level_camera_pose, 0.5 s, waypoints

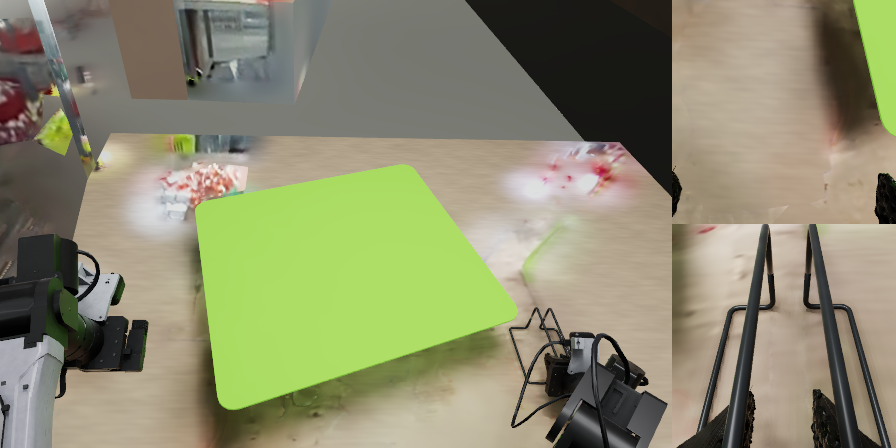R 499 857 614, 0 43 90, 100 3 -1, 30. L -300 595 418, -3 89 45, 100 0 5, 94. Camera 906, 3 64 77, 100 -4 0
R625714404500543590600503499030 L425649354497589545600500505094

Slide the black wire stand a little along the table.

R625712403503542591600501496023
